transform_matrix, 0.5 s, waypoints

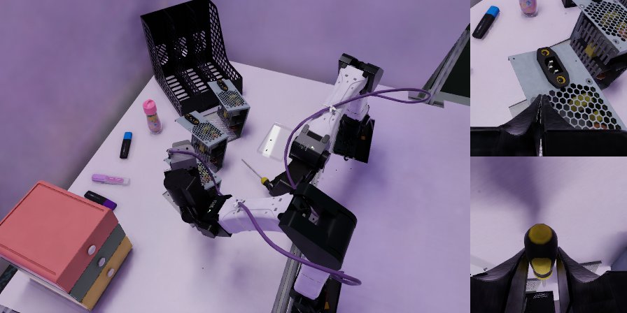R 161 49 59, 16 2 -99, 52 85 10, 26. L 410 138 169, 60 -78 -21, -79 -61 0, 0. Camera 84 595 942, 21 -57 -80, -94 -35 0
right matrix: -0.841 0.518 0.158 0.161 0.527 0.850 0.021 0.049 -0.124 0.101 -0.987 0.059; gripper: 0.026
left matrix: 0.129 -0.793 0.596 0.410 -0.160 -0.610 -0.776 0.138 0.979 0.005 -0.205 0.169; gripper: 0.000

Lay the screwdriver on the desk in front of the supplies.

right matrix: -0.854 0.505 0.124 0.151 0.498 0.863 -0.083 0.029 -0.149 -0.009 -0.989 0.040; gripper: 0.000
left matrix: 0.128 -0.792 0.598 0.409 -0.159 -0.611 -0.775 0.138 0.979 0.004 -0.204 0.175
